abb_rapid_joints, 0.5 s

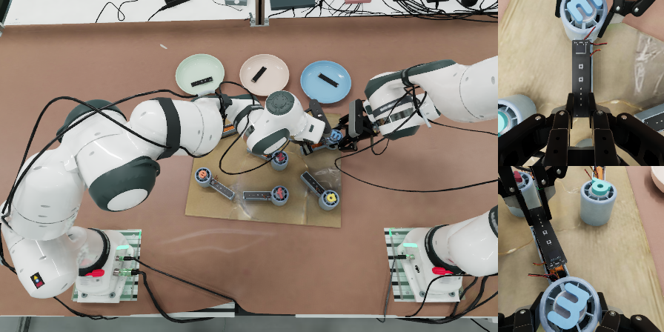R joints 20 14 7 -146 96 152 -148, 390 -256 38, 8 61 -78, 99 -12 1, 60. L joints -56 41 -5 -97 -3 157 13, 357 -151 75, 10 -34 -94, -95 -32 1, 20. Camera -68 26 1037, 34 2 -94, -1 -100 -3
T_ROB_R: MoveAbsJ [20.4,13.7,6.6,-146.0,95.7,152.3,-147.7], vmax, fine, tool0;
T_ROB_R: g_MoveTo 59.9;
T_ROB_L: MoveAbsJ [-56.2,40.5,-5.0,-96.9,-2.8,157.1,12.6], vmax, fine, tool0;
T_ROB_L: g_MoveTo 19.5;

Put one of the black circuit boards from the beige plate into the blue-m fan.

T_ROB_R: MoveAbsJ [20.3,14.9,6.5,-145.6,95.6,152.1,-148.2], vmax, fine, tool0;
T_ROB_R: g_MoveTo 19.6;
T_ROB_L: MoveAbsJ [-55.2,40.8,-6.4,-98.6,0.0,159.8,11.6], vmax, fine, tool0;
T_ROB_L: g_MoveTo 0.2;
